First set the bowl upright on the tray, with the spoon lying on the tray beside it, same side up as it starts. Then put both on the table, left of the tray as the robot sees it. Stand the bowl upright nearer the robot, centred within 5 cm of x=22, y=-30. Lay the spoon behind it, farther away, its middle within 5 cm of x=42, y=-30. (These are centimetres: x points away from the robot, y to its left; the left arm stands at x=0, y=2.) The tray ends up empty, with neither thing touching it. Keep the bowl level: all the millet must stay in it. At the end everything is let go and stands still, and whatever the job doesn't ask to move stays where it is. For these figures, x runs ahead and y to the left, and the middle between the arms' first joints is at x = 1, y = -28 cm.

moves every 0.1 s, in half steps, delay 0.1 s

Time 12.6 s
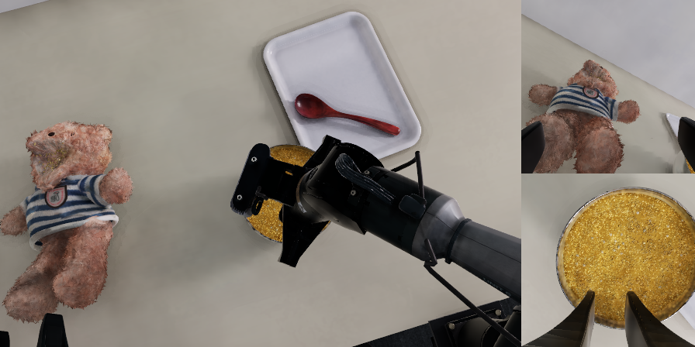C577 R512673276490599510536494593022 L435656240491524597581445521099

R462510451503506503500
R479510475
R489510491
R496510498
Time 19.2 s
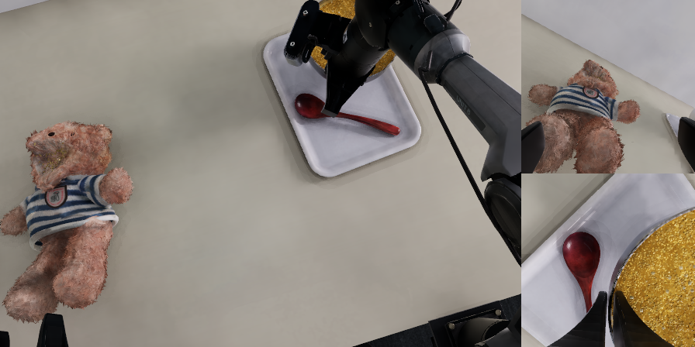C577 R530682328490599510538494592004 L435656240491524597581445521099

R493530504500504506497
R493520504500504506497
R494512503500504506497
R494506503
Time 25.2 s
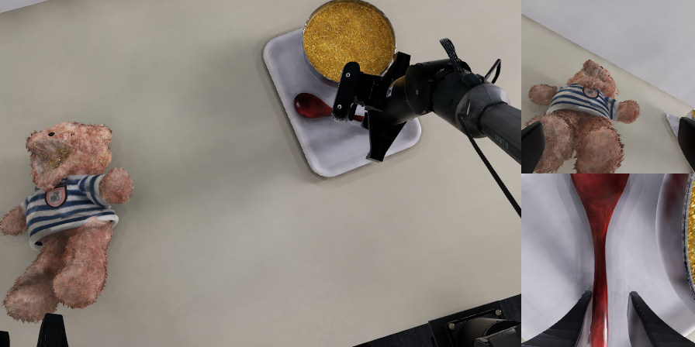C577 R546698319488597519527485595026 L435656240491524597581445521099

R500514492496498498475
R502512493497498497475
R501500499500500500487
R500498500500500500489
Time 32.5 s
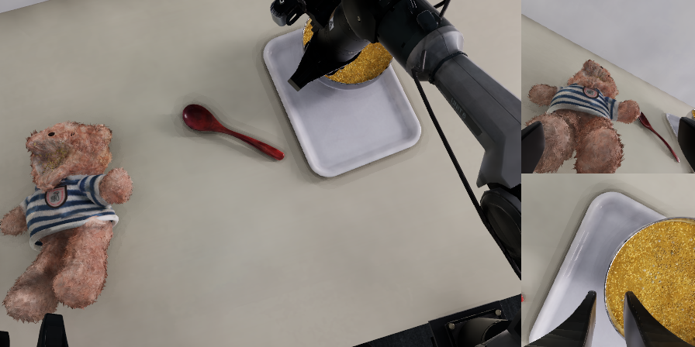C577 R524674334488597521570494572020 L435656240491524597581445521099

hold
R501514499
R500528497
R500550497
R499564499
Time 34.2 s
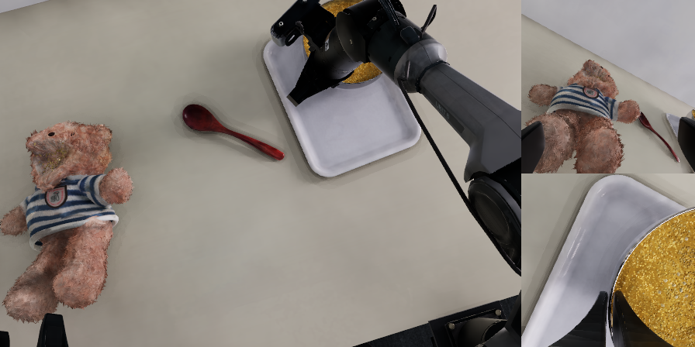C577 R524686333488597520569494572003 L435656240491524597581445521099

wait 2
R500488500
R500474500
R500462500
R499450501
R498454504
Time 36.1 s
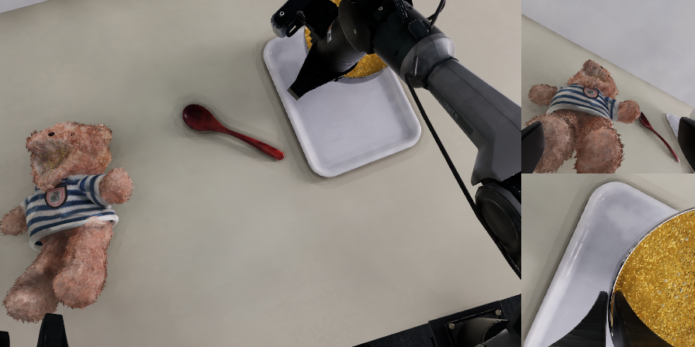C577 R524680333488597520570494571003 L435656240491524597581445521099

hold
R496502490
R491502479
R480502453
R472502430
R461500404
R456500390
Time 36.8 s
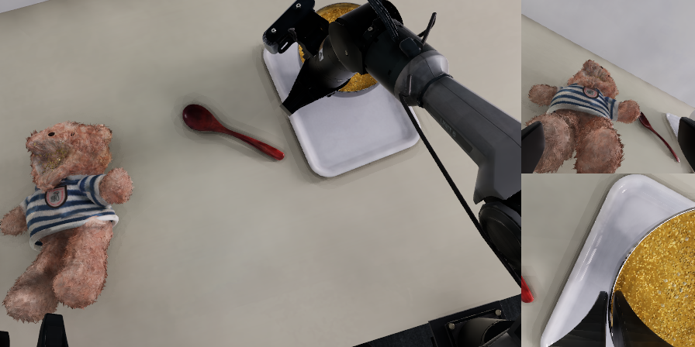C577 R521680325488597520570494571003 L435656240491524597581445521099

R453500382
R453500379
R455502377
R456504379
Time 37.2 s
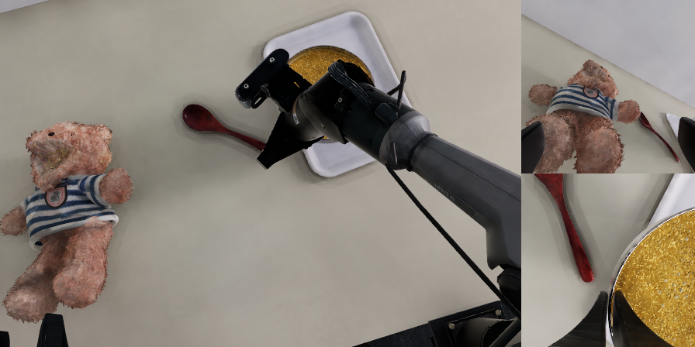C577 R512680306488597520570494572003 L435656240491524597581445521099

R459504379
R459506379
R460506377
R463508378
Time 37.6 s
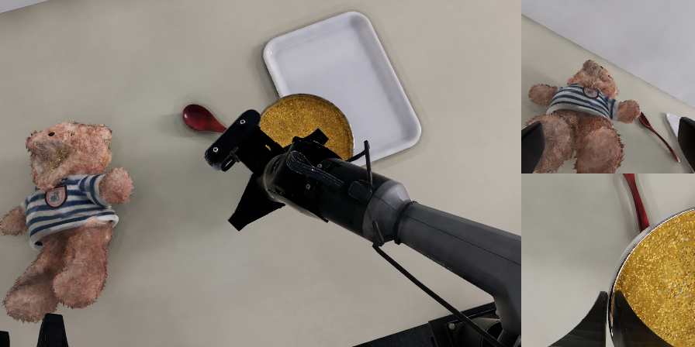C577 R503679286487597521570494572003 L435656240491524597581445521099

R466510378497502497498
R469510378497502494498
R474512383497502491498
R478512391499502490498
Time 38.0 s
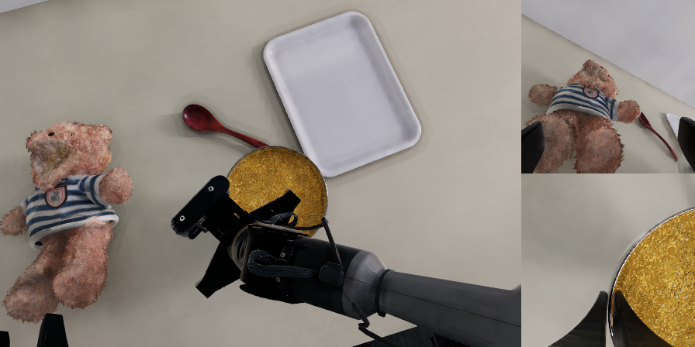C577 R494678266484596521569496572003 L435656240491524597581445521099

R486524416500502489498
R496540438502502487498
R509556466500502486498
R514562486500502486498
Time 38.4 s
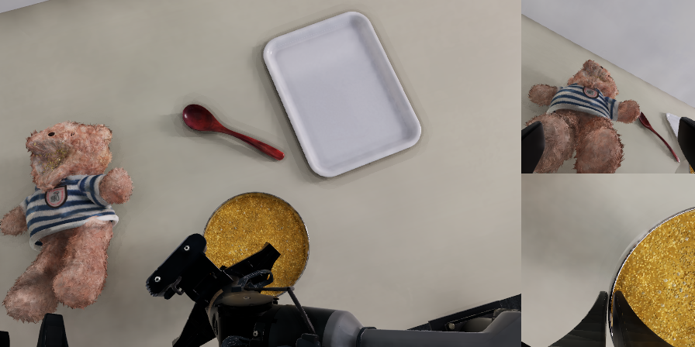C577 R488679251483596521569497572003 L435656240491524597581445521099

R518556499502502487498
R523552503502500487498
R525540503502500487498
R525532503502500487498
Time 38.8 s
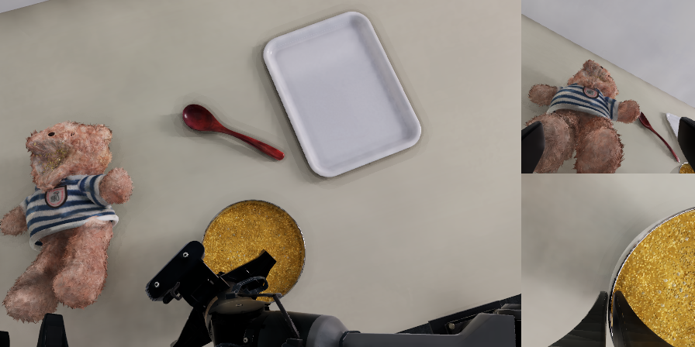C577 R487684250483596521570497571003 L435656240491524597581445521099

R525526503502500487498
R525524503502500487498
R527524502502500487516
R527524502500500486516
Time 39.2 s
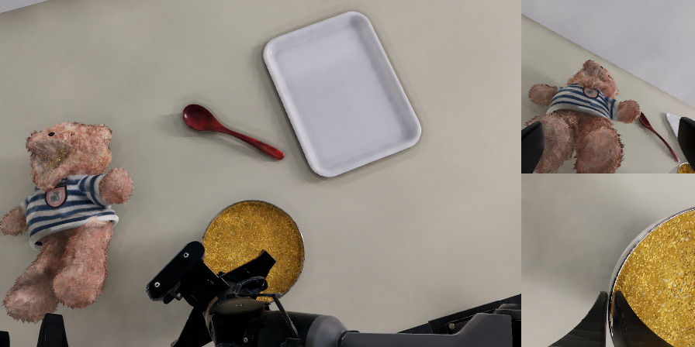C577 R487685250482596521570497572005 L435656240491524597581445521099

R525522501502502487511
R524522499499502487500
R521520499499502490500
R514516497499502493500
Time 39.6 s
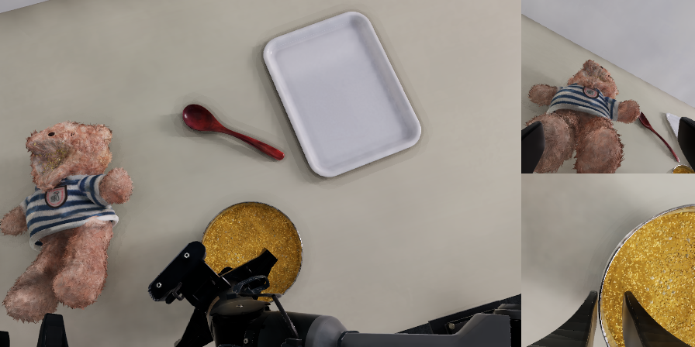C577 R488685251484596522569495572018 L435656240491524597581445521099

R511514497497502494500
R509510497
R507506499
hold
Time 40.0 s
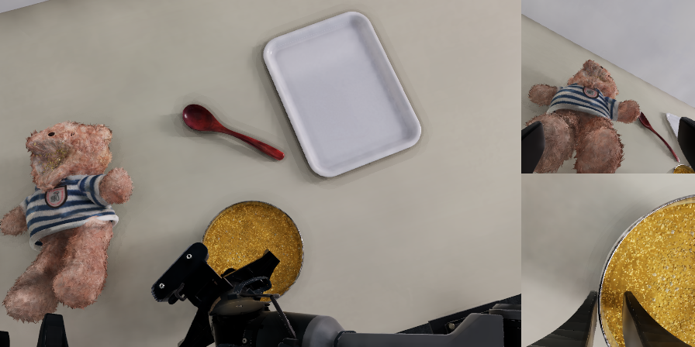C577 R489687251487597522569494572018 L435656240491524597581445521099

hold
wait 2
R500490497
R502480496
R506456492
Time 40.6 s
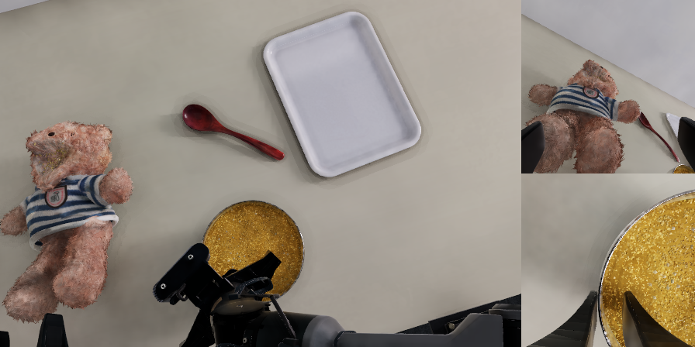C577 R490687250488597521569493572018 L435656240491524597581445521099

R506430489
R502412484507500510527
R498404483512500516527
R493420487512500519531
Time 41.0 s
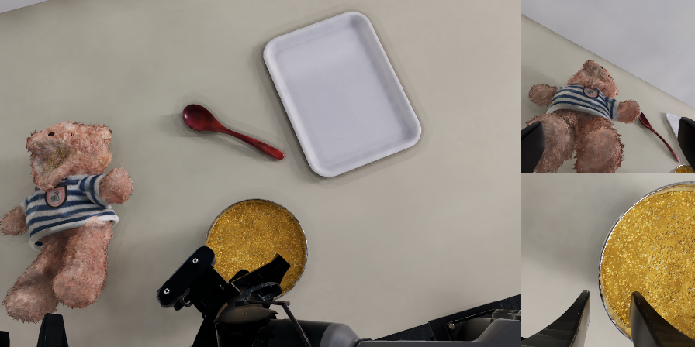C577 R493680248490597522569491572036 L435656240491524597581445521099

R492434494511500517518
R489454500508500514509
R487470501505500511500
R487478501504500510500
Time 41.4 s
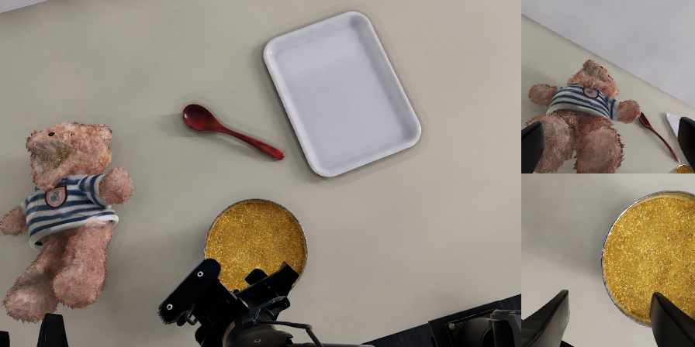C577 R494672247486595527569490571060 L435656240491524597581445521099

R487480501503500509500
R487480501503500509500
R487480501501498507500
R489482500501498507500
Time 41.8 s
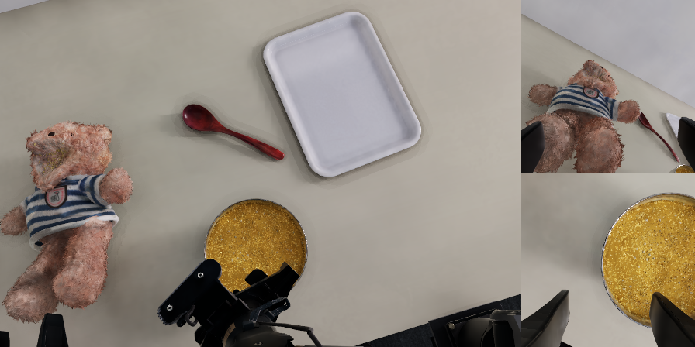C577 R493672247485595528570490571060 L435656240491524597581445521099

R490488498
R494494500
R496498501
R497498500
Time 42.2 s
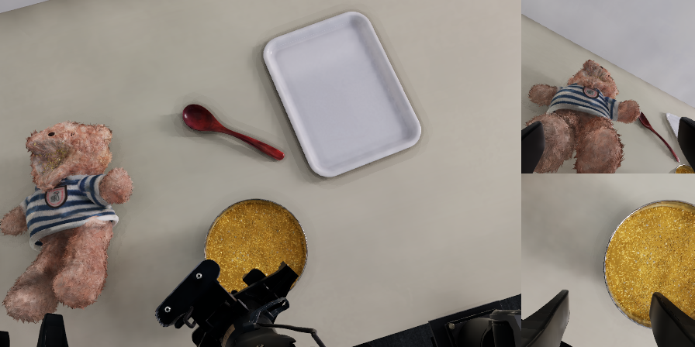C577 R492670247483594528569491571060 L435656240491524597581445521099

hold
hold
hold
hold
hold
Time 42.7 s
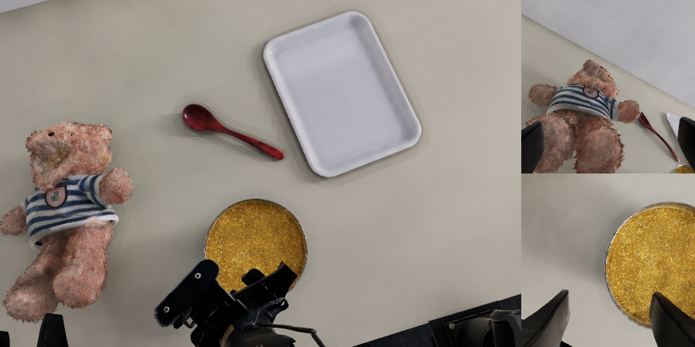C577 R492670247483594528569491571060 L435656240491524597581445521099

hold
hold
hold
hold
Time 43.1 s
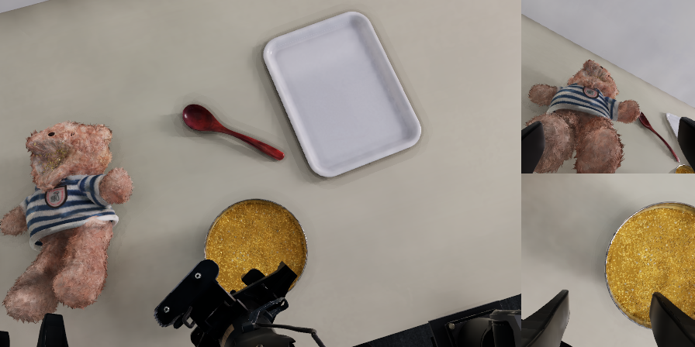C577 R492670247483594528569491571060 L435656240491524597581445521099

hold
hold
hold
hold
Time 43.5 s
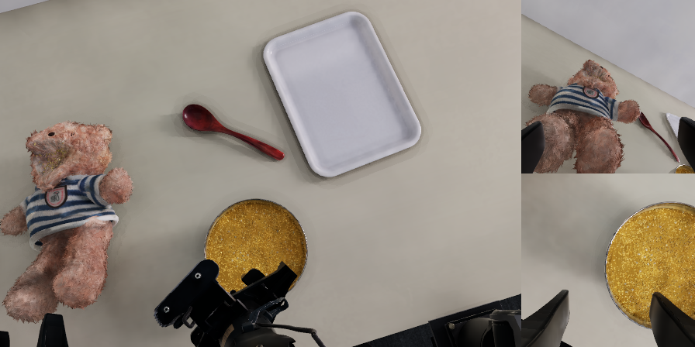C577 R492670247483594528569491571060 L435656240491524597581445521099

done
